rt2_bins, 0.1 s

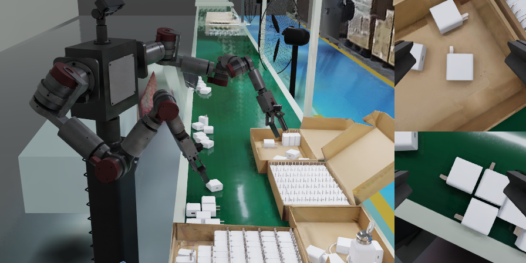R 429 -173 125, 27 34 -90, 69 -72 -7, 82. L 630 313 144, 49 -9 -86, -17 -98 0, 81. Camera 941 -1613 857, -32 88 -34, 94 35 0

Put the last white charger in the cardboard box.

0 123 109 131 123 125 130 1 128 128 128 128 128 128 0
